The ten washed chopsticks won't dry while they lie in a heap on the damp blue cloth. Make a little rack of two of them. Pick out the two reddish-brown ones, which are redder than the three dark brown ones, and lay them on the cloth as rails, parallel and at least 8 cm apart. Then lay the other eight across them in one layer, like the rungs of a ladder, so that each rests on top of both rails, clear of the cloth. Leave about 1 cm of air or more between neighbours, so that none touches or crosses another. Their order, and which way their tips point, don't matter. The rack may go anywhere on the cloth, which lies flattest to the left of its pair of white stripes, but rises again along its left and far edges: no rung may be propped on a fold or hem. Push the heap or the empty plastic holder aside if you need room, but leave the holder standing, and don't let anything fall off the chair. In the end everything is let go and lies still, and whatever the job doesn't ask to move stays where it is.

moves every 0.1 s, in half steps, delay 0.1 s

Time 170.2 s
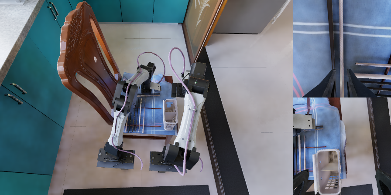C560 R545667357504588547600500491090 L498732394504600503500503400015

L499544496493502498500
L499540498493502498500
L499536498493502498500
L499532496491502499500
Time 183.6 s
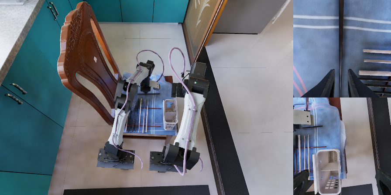C560 R545667357504588547600500491090 L497733398502600500499500400017

L504522505497504493500
L506524504498502494500
L504530500496502495500
L504536499496500495500
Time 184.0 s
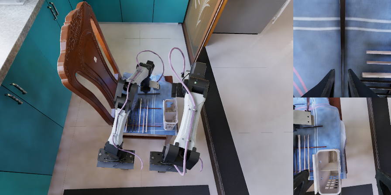C560 R545667357504588547600500491090 L497734399502600501498501400017

L503532497496500495500
L503524497496500495500
L504516500496500495500
L504514500496500495500
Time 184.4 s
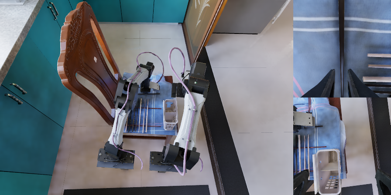C560 R545667357504588547600500491090 L497736399502600501498501400017

L504514499496500495500
L504512499496500495500
L503510501498500494500
L503506501
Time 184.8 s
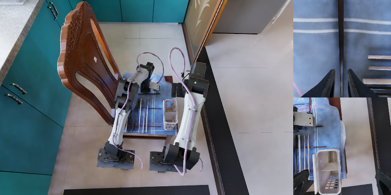C560 R545667357504588547600500491090 L497737399503600500498500400017

hold
hold
hold
hold
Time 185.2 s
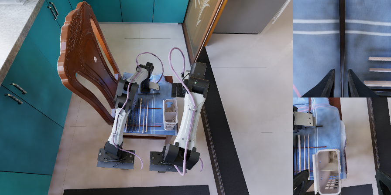C560 R545667357504588547600500491090 L497738399505600500498500400017

hold
L499506496
L499512496
L499516496
L499514498
L500514500
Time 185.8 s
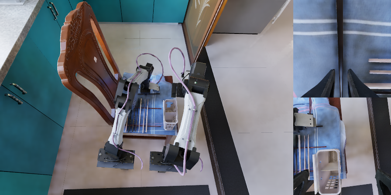C560 R545667357504588547600500491090 L497739399505600499498500400017

L500512500
L500510500
L499506498
L499504498
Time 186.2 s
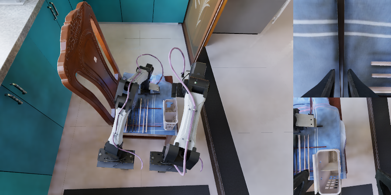C560 R545667357504588547600500491090 L497741399505600500498500400017

hold
hold
hold
L499502498498500501483
L499500498498500501483
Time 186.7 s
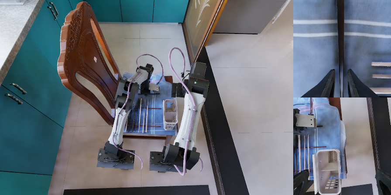C560 R545667357504588547600500491090 L497741399505600500498500400005

hold
hold
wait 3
L498494501
L500490500
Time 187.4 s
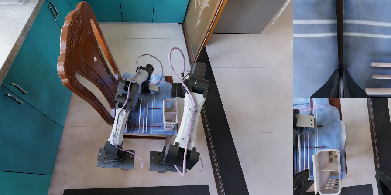C560 R545667357504588547600500491090 L497741399505600499498499400005

L500484500
L501478502
L501468504
L501462504
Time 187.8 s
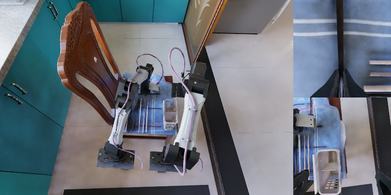C560 R545667357504588547600500491090 L497740399504600498498498400005

L502454499
L500446496502496499496
L504454488502486499496
L509458484504474500496
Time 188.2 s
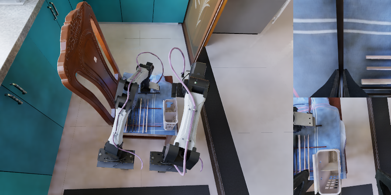C560 R545667357504588547600500491090 L497737398504600496499496400005

L514460475506460500496
L515460471508450499496
L522458473511446500496
L524460478513442500496
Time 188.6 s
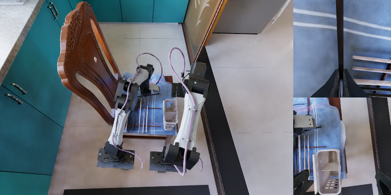C560 R545667357504588547600500491090 L497737391502600493518493402005

L523462481515440499496
L518464480515438499496
L518466480515436501496
L519464482515436501496
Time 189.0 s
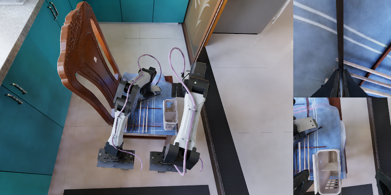C560 R545667357504588547600500491090 L499736385502600493544493411005

L516466481515436501496
L516466479515436501496
L513468478515436501496
L514468480515438501496
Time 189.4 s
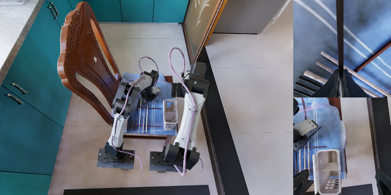C560 R545667357504588547600500491090 L501736379501600494568495427005

L513470478515438501496
L513470478515436501496
L512470476515436501496
L512470476515436501496
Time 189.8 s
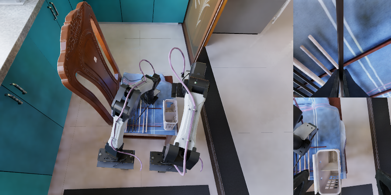C560 R545667357504588547600500491090 L503735372500600493586497448005

L510472475515436501496
L509472473513436501496
L508482476513440501496
L507490478515444501496
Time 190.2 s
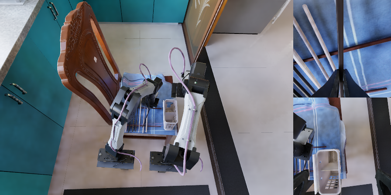C560 R545667357504588547600500491090 L504735365499600493597499474005

L506502487515456499496
L506504498515466499496
L506498511516478498496
L507496514516486498496
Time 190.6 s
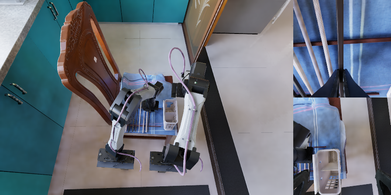C560 R545667357504588547600500491090 L504738361499600493600501491005

L505500513515492499496
L505498513513496500496
L502502512513496500496
L502506510511496500496
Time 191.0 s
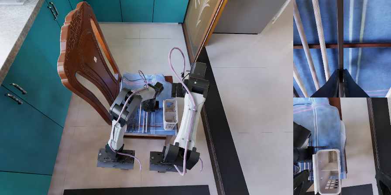C560 R545667357504588547600500491090 L505739362500600495600500493005

L499504509511498500496
L499504509509498501496
L498506507509498501496
L498506507507498502496
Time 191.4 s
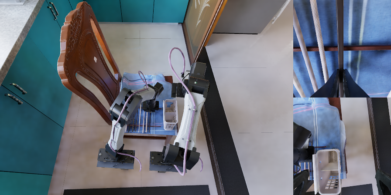C560 R545667357504588547600500491090 L505740362501600496600499494005

L498504505508498504496
L498502505508498504496
L498500505508498504496
L498500505508498504496
L498500505508498504496
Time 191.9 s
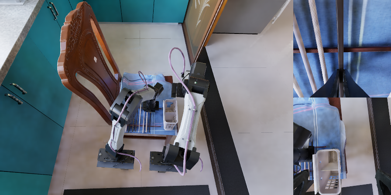C560 R545667357504588547600500491090 L505741362501600497600499494005

L498500505505498502496
L498498505
L500496504
L499496503
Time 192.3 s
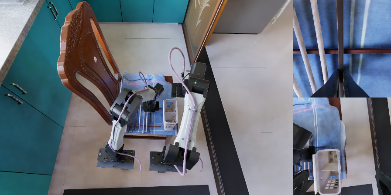C560 R545667357504588547600500491090 L505741363499600499600501494005

L501496502
L501496502
L501496502
L501496502
L501496502
L503496501
L503496501
L503496501
L501496502
L501496502
L502496499
L502496499
L502496499
L501496502
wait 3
L502498499502500499514
L502498499500500500510
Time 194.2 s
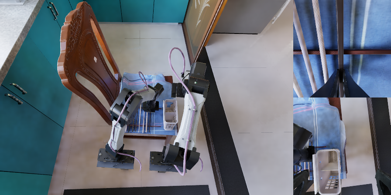C560 R545667357504588547600500491090 L504741363499600499600501495007

L500500500500500500507
hold
hold
hold
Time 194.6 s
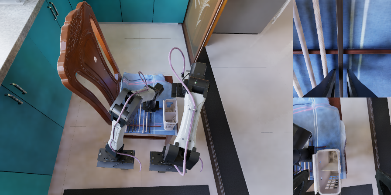C560 R545667357504588547600500491090 L505741363499600500600501495015

hold
L500496500
L499488503
L494468502
L491448504
L470420494510502498500
L448400485521502499500
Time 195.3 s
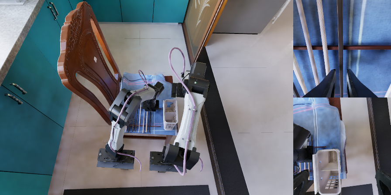C560 R545667357504588547600500491090 L505734363500600501600500494015

L430388466530502500500
L422390450532502505500
L429404441531502508500
L436416438527500509500
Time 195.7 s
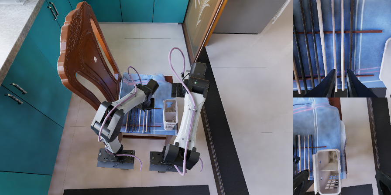C560 R545667357504588547600500491090 L495713357505598520600496494015

L447440445521500509500
L458458451514500510500
L471486473508498510500
L480506486502496510500
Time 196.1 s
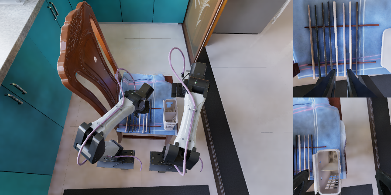C560 R545667357504588547600500491090 L489702349505595530600497492015

L488514496499496509500
L491516499498496507500
L494514502500498506500
L494514502500498506500
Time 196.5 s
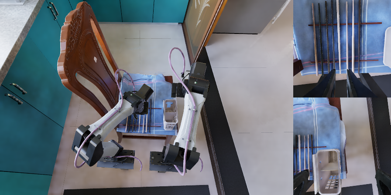C560 R545667357504588547600500491090 L488702348503595530600499493015

L497512503
L500508504
L502504506
L502502506
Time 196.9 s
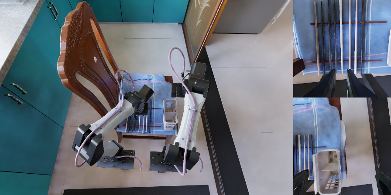C560 R545667357504588547600500491090 L487704348500596529600502494015

L503500503
hold
hold
hold
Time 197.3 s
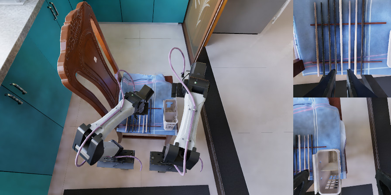C560 R545667357504588547600500491090 L487704348500595530600502494015

hold
hold
hold
hold
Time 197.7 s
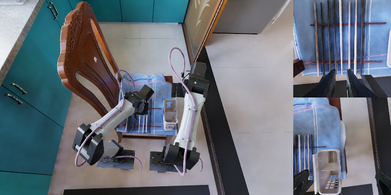C560 R545667357504588547600500491090 L487704348500595530600502494015

hold
hold
hold
hold
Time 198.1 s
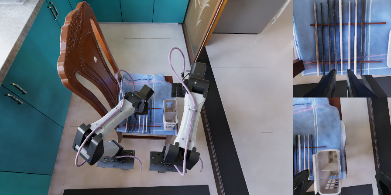C560 R545667357504588547600500491090 L487704348500595530600502494015

hold
hold
hold
hold
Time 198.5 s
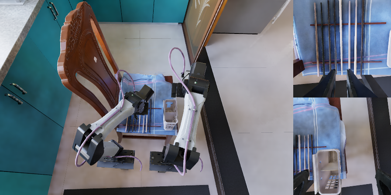C560 R545667357504588547600500491090 L487704348500595530600502494015

done
